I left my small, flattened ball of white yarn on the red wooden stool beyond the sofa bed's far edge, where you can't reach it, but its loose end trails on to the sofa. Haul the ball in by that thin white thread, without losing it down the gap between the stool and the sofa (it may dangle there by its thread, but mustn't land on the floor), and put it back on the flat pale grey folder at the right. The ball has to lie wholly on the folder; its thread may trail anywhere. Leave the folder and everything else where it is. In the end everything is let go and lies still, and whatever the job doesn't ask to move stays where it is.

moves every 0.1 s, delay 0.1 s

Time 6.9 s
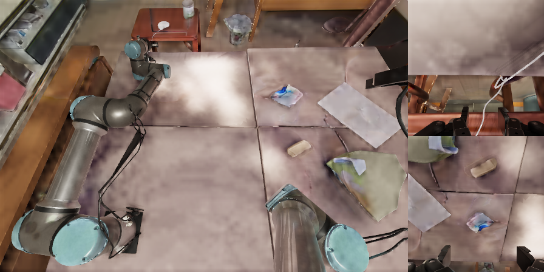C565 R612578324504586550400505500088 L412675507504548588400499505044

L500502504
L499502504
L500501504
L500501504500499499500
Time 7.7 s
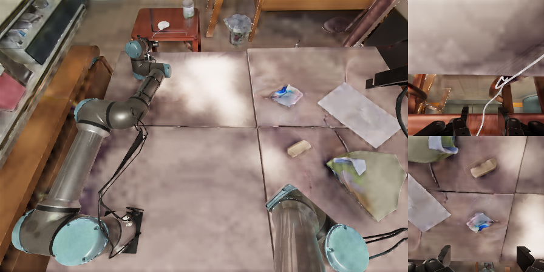C565 R612578324504586550400505500088 L412676509504548588400500504044

L500501502500499500467
L500501501500499500478
L501501501501500500485
L501501501501500500486
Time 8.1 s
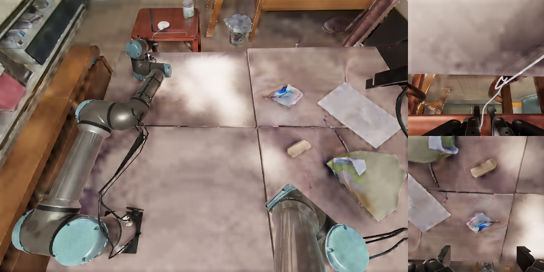C565 R612578324504586550400505500088 L412676509503548588400500504012

L500500501500500500489
L500500501500500500490
L500500500500500500490
hold
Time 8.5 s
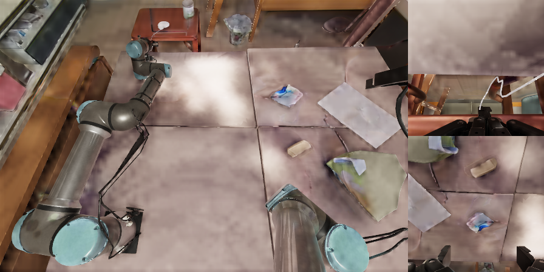C565 R612578324504586550400505500088 L412676510503547588400500503002

hold
hold
hold
L500498500
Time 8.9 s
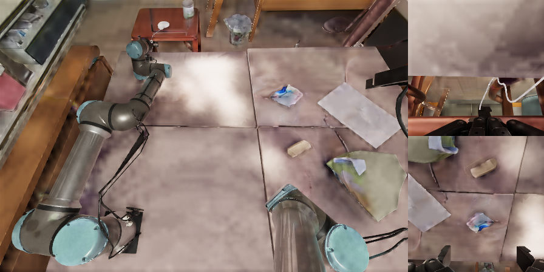C565 R612578324504586550400505500088 L412677510503548588400500503002

L500497500
L500496501
L500497501
hold
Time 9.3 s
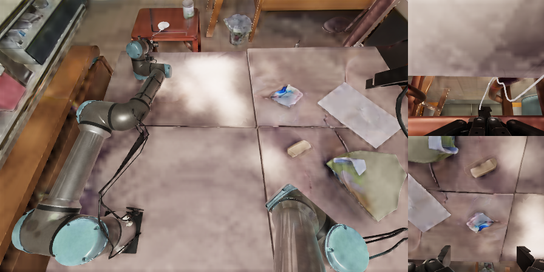C565 R612578324504586550400505500088 L412677510503548588400500503002

hold
hold
L500503500
L500504499
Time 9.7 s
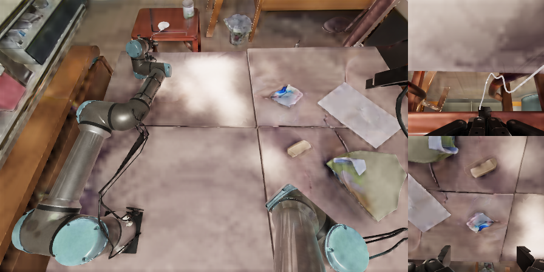C565 R612578324504586550400505500088 L412675510503547588400500503002

L500504499
L500503499
L500502499
hold
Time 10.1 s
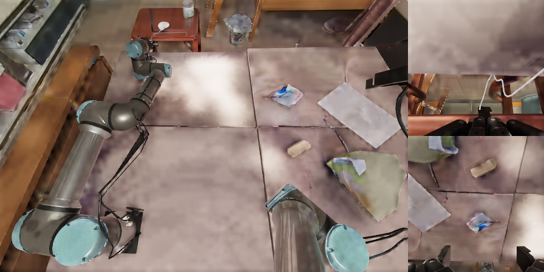C565 R612578324504586550400505500088 L412677510503548588400500504002

hold
L500497501
L500496501
L500496501
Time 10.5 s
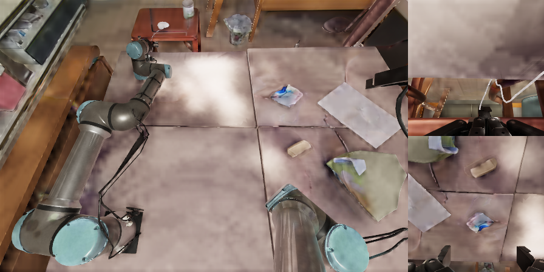C565 R612578324504586550400505500088 L412677509503548588400500504002

L500497501
hold
hold
hold
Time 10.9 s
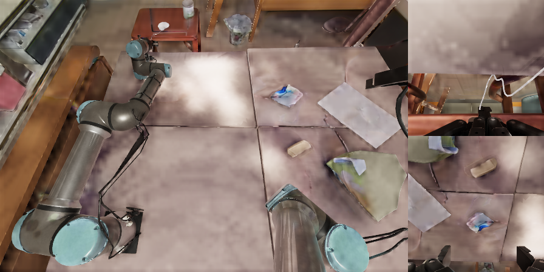C565 R612578324504586550400505500088 L412676510503547588400500504002

L500503499
L500504499
L500504499
L500503499
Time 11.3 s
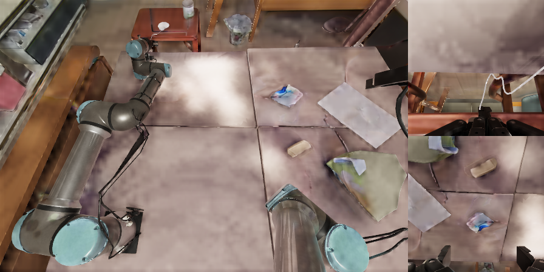C565 R612578324504586550400505500088 L412676510503547588400500504002

hold
hold
hold
L500497501
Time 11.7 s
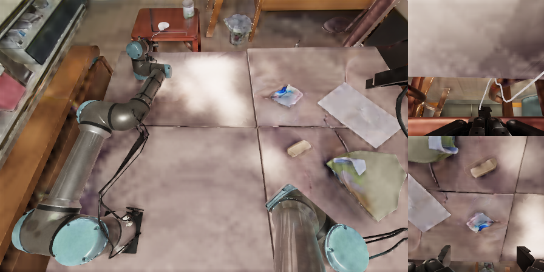C565 R612578324504586550400505500088 L412677509503548588400500504002

L500496501
L500496501
L500497501
hold
hold
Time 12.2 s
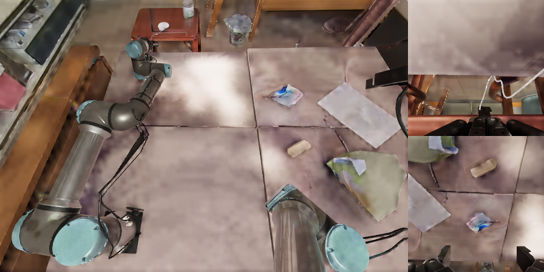C565 R612578324504586550400505500088 L412676510503547588400500504002

hold
L500503499
L500504499
L500504499
L500503499
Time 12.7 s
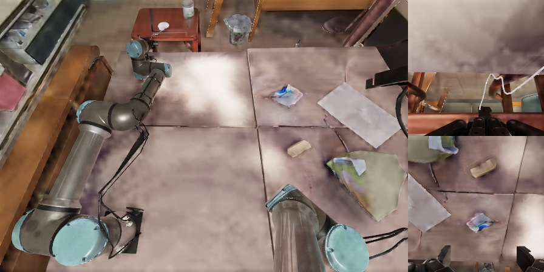C565 R612578324504586550400505500088 L412676510503547588400500504002

hold
hold
hold
L500497501
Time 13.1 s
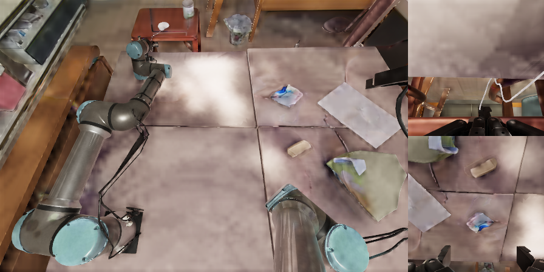C565 R612578324504586550400505500088 L412677509503548588400500504002

L500496501
L500497501
L500497501
hold
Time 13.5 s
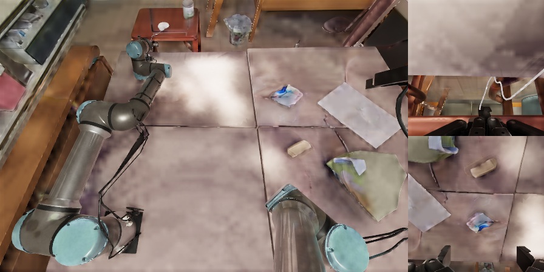C565 R612578324504586550400505500088 L412677510503548588400500504002

hold
L501496499
L506480497496501500498
L512456493493501501498
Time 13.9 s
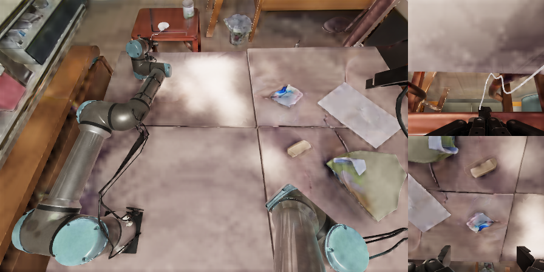C565 R612578324504586550400505500088 L412676510503547588400500504002

L519427485489502501498
L524404473486503501498
L526389458483503501498
L525384444482504501498
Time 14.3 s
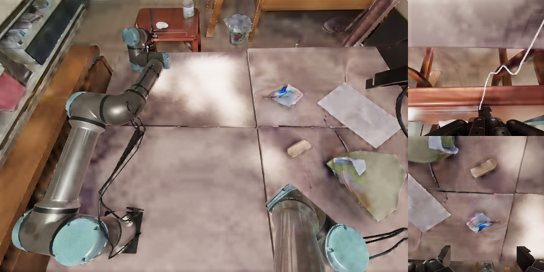C565 R612578324504586550400505500088 L416661507504554584400499505002

L519411451486503501498
L515418445487503501498
L512431446489502501498
L509445453491502501498
